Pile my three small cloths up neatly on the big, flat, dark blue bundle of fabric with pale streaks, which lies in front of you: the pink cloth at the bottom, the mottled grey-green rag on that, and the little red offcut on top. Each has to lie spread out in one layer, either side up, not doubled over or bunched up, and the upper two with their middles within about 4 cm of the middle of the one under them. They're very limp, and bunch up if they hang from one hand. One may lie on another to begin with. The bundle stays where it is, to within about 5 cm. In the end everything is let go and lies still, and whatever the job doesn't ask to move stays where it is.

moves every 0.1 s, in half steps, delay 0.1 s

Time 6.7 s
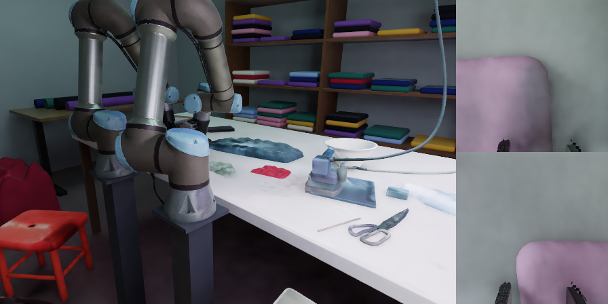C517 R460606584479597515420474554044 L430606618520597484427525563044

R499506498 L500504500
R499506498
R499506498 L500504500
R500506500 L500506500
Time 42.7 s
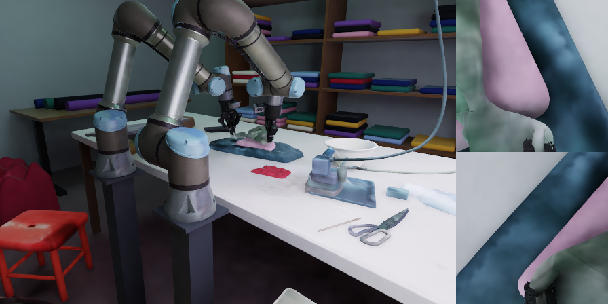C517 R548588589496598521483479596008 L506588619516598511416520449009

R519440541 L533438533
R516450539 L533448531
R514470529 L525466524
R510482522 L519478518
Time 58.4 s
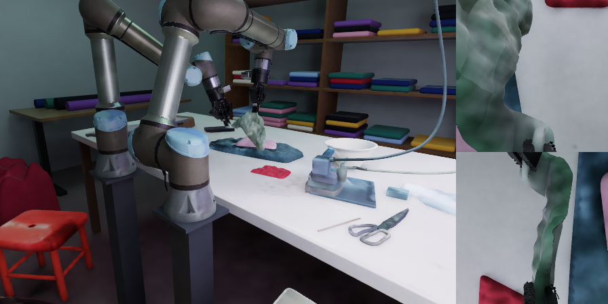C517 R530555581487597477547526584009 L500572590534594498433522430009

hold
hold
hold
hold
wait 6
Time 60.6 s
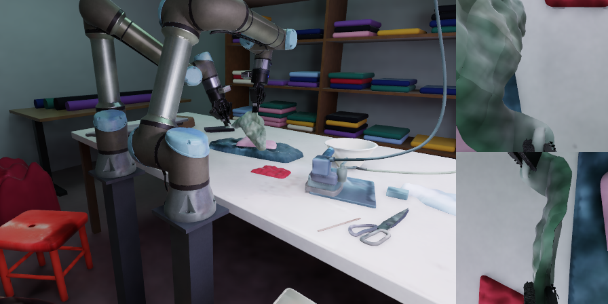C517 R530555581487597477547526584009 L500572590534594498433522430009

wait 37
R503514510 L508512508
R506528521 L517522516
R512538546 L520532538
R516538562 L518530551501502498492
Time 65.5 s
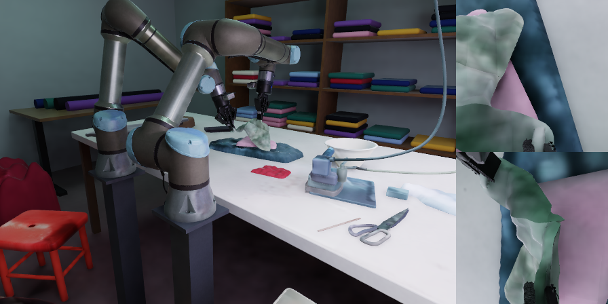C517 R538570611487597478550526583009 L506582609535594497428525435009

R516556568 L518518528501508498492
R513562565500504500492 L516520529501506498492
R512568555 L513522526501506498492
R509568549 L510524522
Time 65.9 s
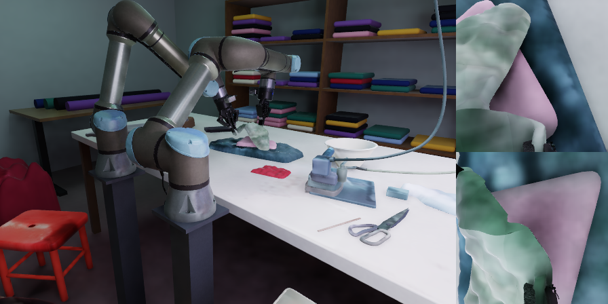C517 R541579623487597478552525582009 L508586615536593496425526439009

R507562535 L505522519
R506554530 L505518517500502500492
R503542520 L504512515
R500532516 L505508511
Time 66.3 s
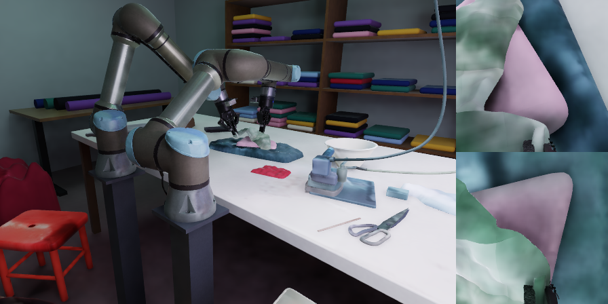C517 R543589629487597478552525582009 L509590619536593496424527440009

R498518509 L503504505
R499510504
R498506501
R498506501
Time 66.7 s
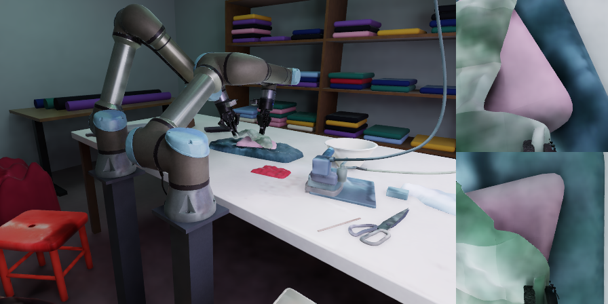C517 R543592631487597478552525582009 L509591620536593496424526440009

R498506501
hold
hold
R498504499
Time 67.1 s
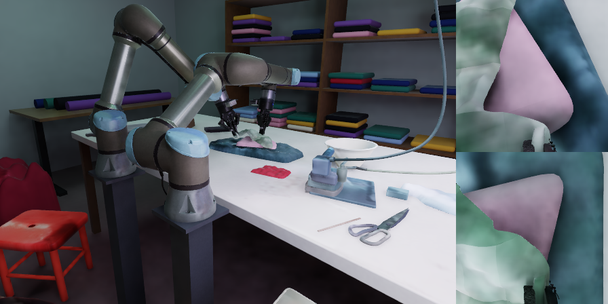C517 R543592631487597479552525582009 L509590620536593496424527440009

hold
hold
hold
hold
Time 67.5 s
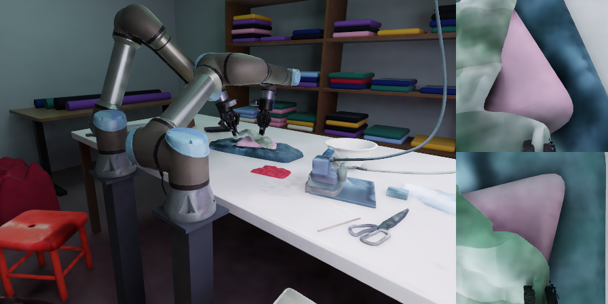C517 R543593631486597478552526582009 L509590620536593496424527440009

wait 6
R499504498 L492504502
R497508497 L486508504
R497504497500502500536 L483506505500500500535
R499494498500502500536 L485502506500500500535
R500488500500502500536 L489494505500500500535
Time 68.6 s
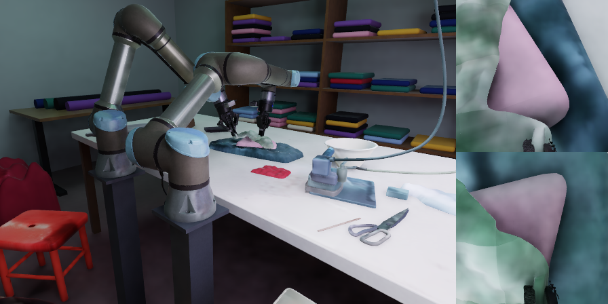C517 R542594630486597478552526581014 L508591620536593496424527441014

R502484499500500500525 L491490504500500500524
R502488499500500500512 L495490503500500500512
R502490499 L497494503
R501494498 L499498502
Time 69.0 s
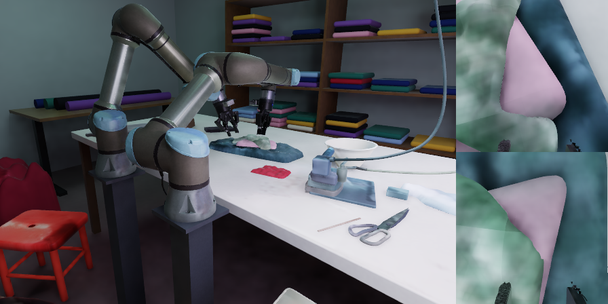C517 R542592630486597478552526581045 L507590620536593495424527441044

R501496498
hold
R502496499
hold
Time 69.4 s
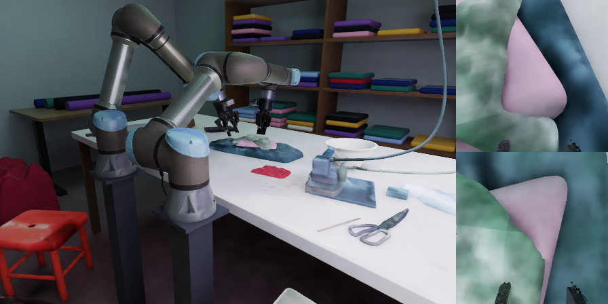C517 R542592630486597478552526581045 L507590621536593495424527441044

hold
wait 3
R506474498502494499500 L493478496500506500500
R511446495504488501500 L486456493502512501500
R519442445511472501500 L497444455504526501500
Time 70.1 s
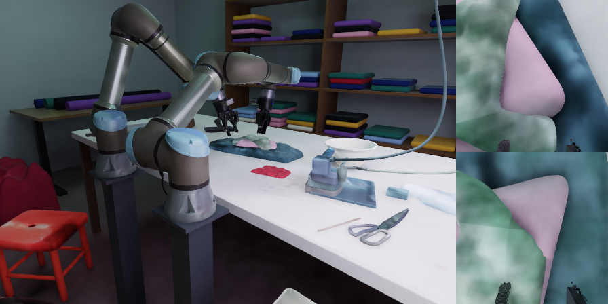C517 R543589630486597479551525582045 L506588620536593495423527442044

R520460395515462502500 L513450422508536500500
R520492354519448503500 L533476390510548499500
R520504354522444505500 L541498386510552499500
R517520351524436506500 L548516382510558499500
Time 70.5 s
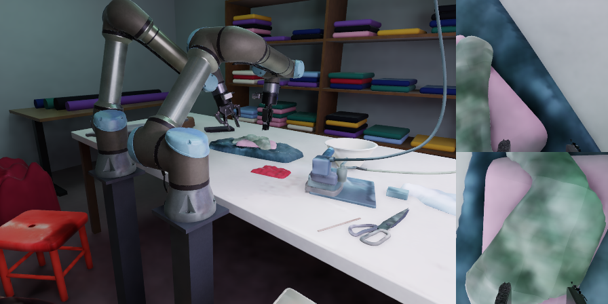C517 R546583611489598485527517595045 L508581606534594492412529463044

R515518351524434506500 L546516383512562499500
R515520351526432506500 L548516382512566499500
R515520351526430506500 L546516383513566501500
R515520351528430505500 L546516383513566501500
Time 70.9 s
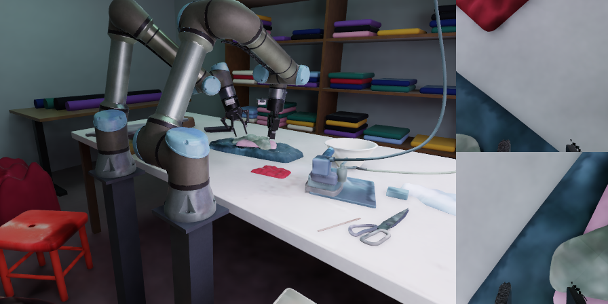C517 R549587584489599497485502599045 L516584585530594486405531502044

R515520351526430506500 L546516383513566501500
R517520351526434504500 L546520385513562501500
R517520351524436504500 L546526385513560501500
R515526358522446505500 L543538394510552499500
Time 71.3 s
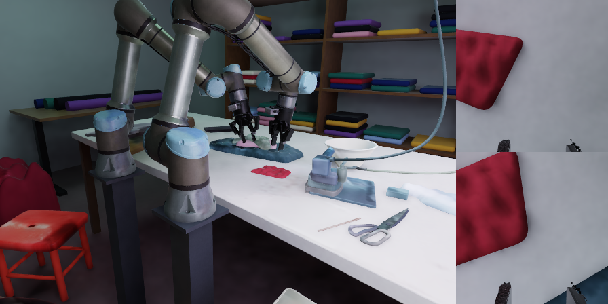C517 R552590556485599508445485582045 L525587564523596483414528542044

R514530364518452506500 L540548401508548500500
R511536392513464503500 L530552424506534500500
R510538411511472501500 L524552440506526500500
R504536445506484500500 L513542463504516499500
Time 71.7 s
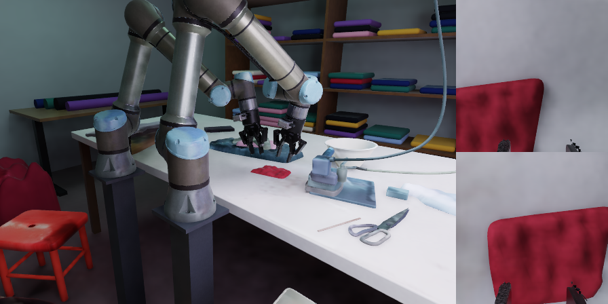C517 R555595533480597514425476561045 L531595548518597482429526565044

R504528460504490501500 L508534475502512499500
R500516485 L503518489
R500510492 L502508493
R498504501 L501502496
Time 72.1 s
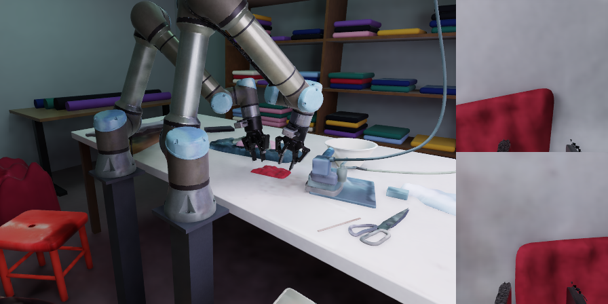C517 R555599526479597515421474556045 L532600544518597482433525570044

R498504501
R498504501
R498504501
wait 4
R498514501 L504512499
R498528501 L505526497
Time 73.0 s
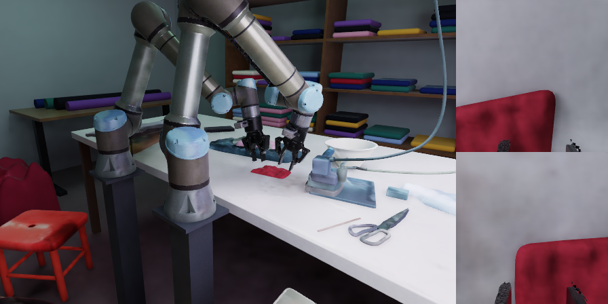C517 R555600526479597515421474556045 L532600543517597482433525570044

R498536501500502500500 L505534497500502500500
R500532500 L501530498
R500522500 L500524500
R500516500 L498518501
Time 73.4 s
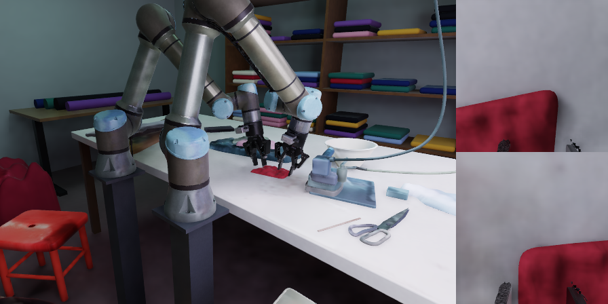C517 R555606526479597515422474556045 L534605543517597482434525571044

R500508500500502500460 L498510501500502500460
R500504500500502500460 L498504501500502500460
R500500500500500500460 L498502501500502500460
R500500500500500500471 L498502501501500502473
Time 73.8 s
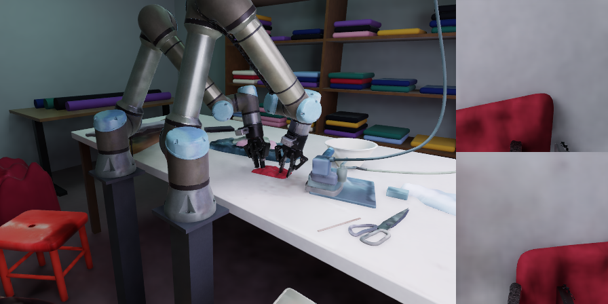C517 R555607526479597515422475557022 L533607543517597482434525571020

R496500501501500502486 L500498500500500500487
R496500499501500502491 L500494500500500500491
R496500501501500502491 L500494500500500500491
R498498499501500502491 L500494500499500498491
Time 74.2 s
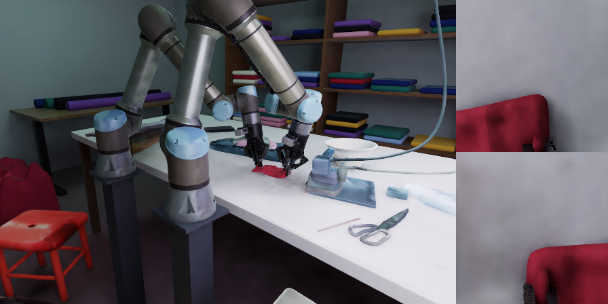C517 R556607526479597515422475557010 L533607544517597482434524571009

hold
hold
hold
hold
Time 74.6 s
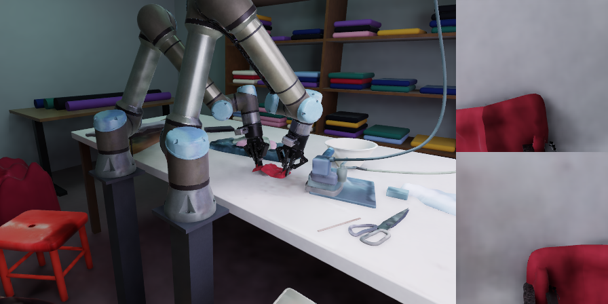C517 R556607526479597515422474557010 L533607543517597482434525571009

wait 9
R499478502 L499478498
R499456502 L501454498
R499416502 L503416497
R497396503 L505394497
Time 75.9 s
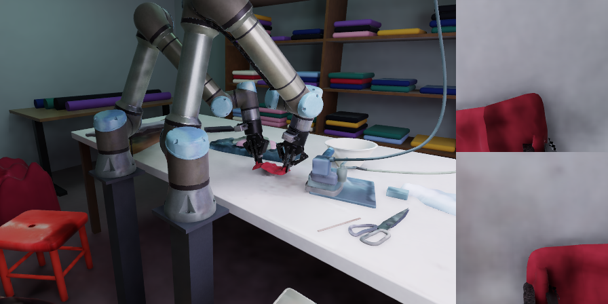C517 R556602526479597515422474557010 L532601544517597482434525571009

R498374507 L502374501
R497370511 L502368508500502500492
R493396551 L495396551
R486430590500502500491 L491428591500504500492
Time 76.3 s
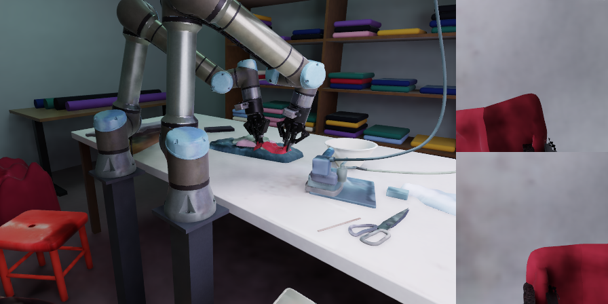C517 R555580528479597515422474557010 L533580545517597482434525571009

R479472625500504500491 L485470626
R478492630 L487486632500506500492
R480504636500504500491 L484500636
R482504635500504500491 L484502636500506500492
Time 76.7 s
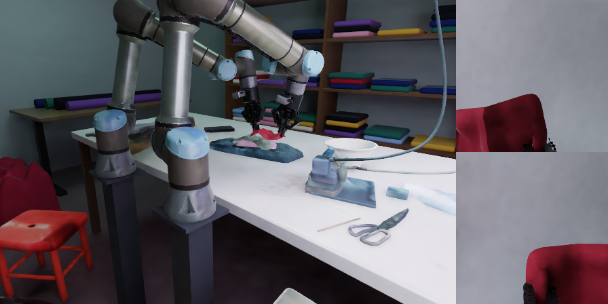C517 R552573549479597516423474559010 L530573566517597482436525573009

R480502636500506500491 L484502636
R480502636 L484502636500506500492
R480502636 L484502636
R480504636501502502491 L483502635
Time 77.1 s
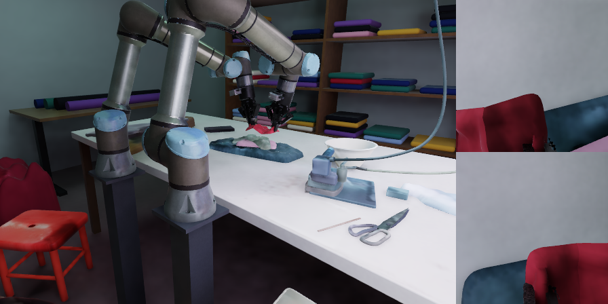C517 R549573573480597516425474561010 L527573592516597481438525575009

R479506632 L485502632498502501491
R480506629 L484502630
R485526607 L487524609
R486544590 L488542588
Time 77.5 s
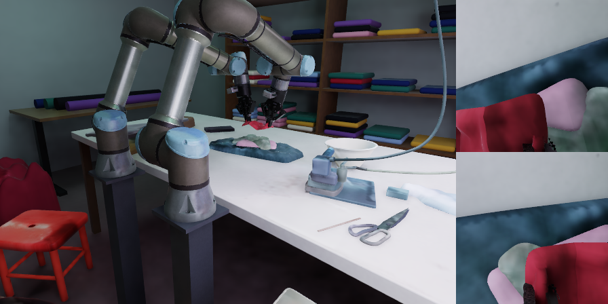C517 R546573594480596517426474562010 L525573613516597480439525575009

R492562550 L492560550
R495562528 L497560528
R499552504 L500550506
R499540502 L499538504
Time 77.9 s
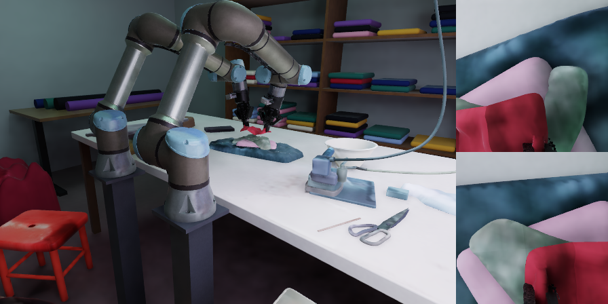C517 R545583606480596517426474562010 L523583625516597480439525575009

R498522499 L498520501
R498514501 L500512500
R498506501
R498504501
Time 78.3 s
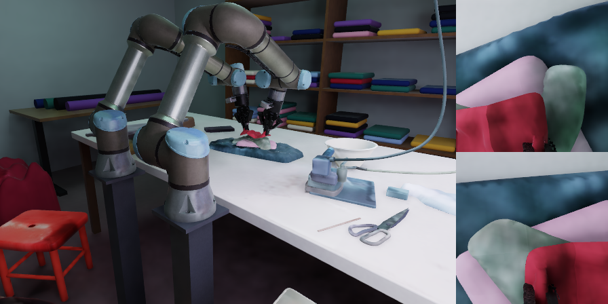C517 R545586606480596517426474562010 L523586625516597480439525575009

hold
hold
hold
hold
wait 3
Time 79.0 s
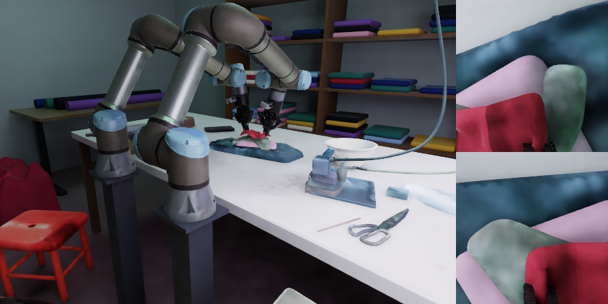C517 R544587606479596517426474562010 L523586625516597480439525575009

hold
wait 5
R502500499500500500535 L498500501500500500535
R502500499500500500535 L498500501500500500535
R505496497500500500535 L495496503500500500535
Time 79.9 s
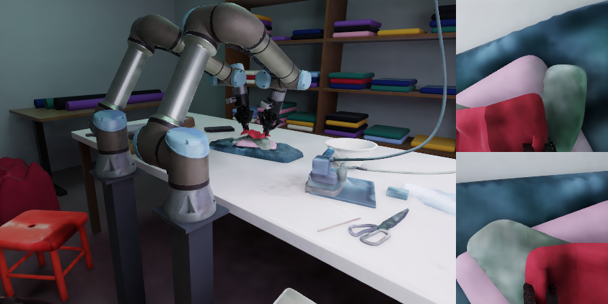C517 R544587606479596517426474562015 L523586625516597480439525575015

R509492494499502498524 L491492506500500500524
R512466489499502498512 L486462510500500500511
R511440485 L484436510
R503410458 L451406502
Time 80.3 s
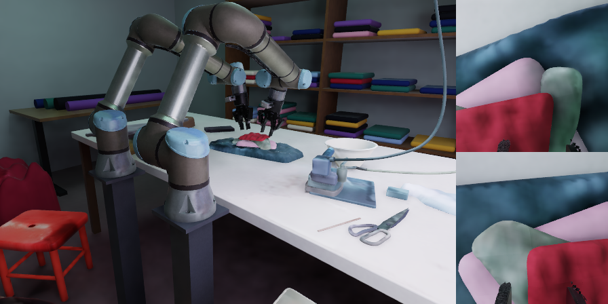C517 R545584605480597516426474562045 L521583626516597480439525575044

R495398433 L417398493
R481410402 L382414475
R472434392 L373442465
R467460399 L385468462
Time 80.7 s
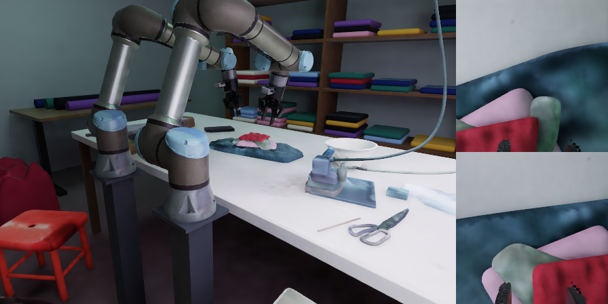C517 R543569592480597516426474562045 L506567624516597480439525575044

R471470414 L403476469
R480482441 L432484478
R486486456 L451490486
R495492481 L478494493
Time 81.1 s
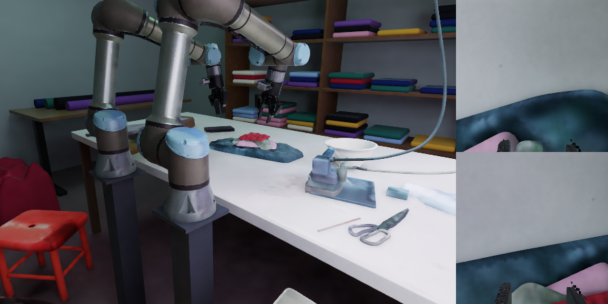C517 R538564578480597517426474562045 L490563618516597480439525575044

R499494490 L489498497
R503498497
R501498498
hold
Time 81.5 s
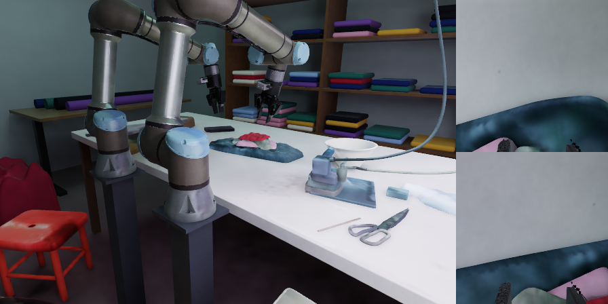C517 R538563576480597517426474562045 L488563618516597480439525575044

hold
hold
hold
hold
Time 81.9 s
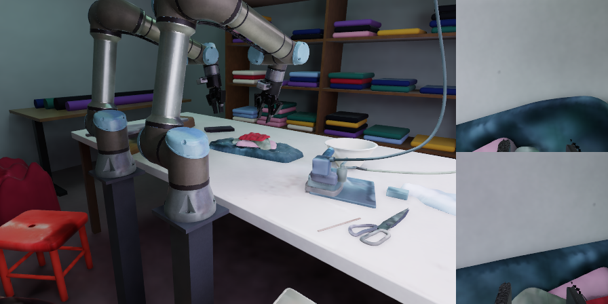C517 R538563576480597517426474562045 L488563618516597480439525575044

hold
hold
hold
hold
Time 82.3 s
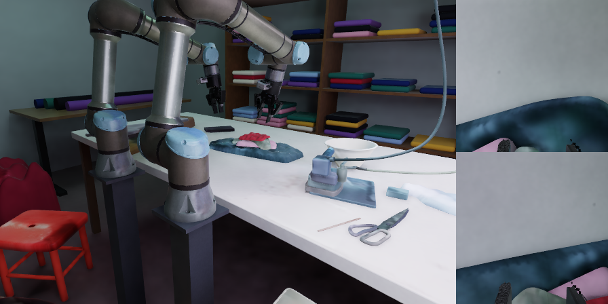C517 R538563576480597517426474562045 L488563618516597480439525575044

hold
hold
hold
hold
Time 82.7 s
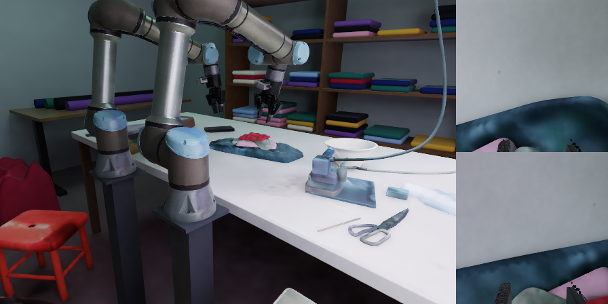C517 R538563576480597517426474562045 L488563618516597480439525575044

done
